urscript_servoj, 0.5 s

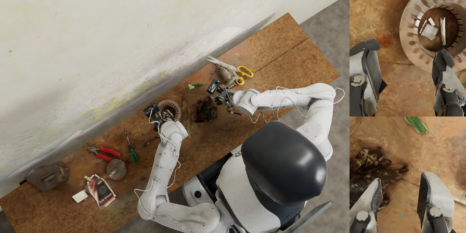R joints -51 -34 36 -128 -39 41 60, 402 -151 121, 59 22 -78, 35 -94 0, 39. L joints 48 -58 -43 -111 60 51 -87, 452 146 124, 47 -2 -88, 0 -100 2, 52. Camera 251 209 1456, 13 -10 -99, -58 -81 0
servoj([-0.8875, -0.5931, 0.6231, -2.2398, -0.6853, 0.7186, 1.0401]) # right
rq_move(173) # right
servoj([0.8308, -1.0204, -0.7514, -1.9326, 1.0505, 0.8843, -1.5237]) # left
rq_move(144) # left

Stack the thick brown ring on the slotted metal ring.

rq_move(171) # right
servoj([0.8337, -1.0194, -0.7451, -1.9293, 1.0515, 0.8858, -1.5296]) # left
rq_move(141) # left
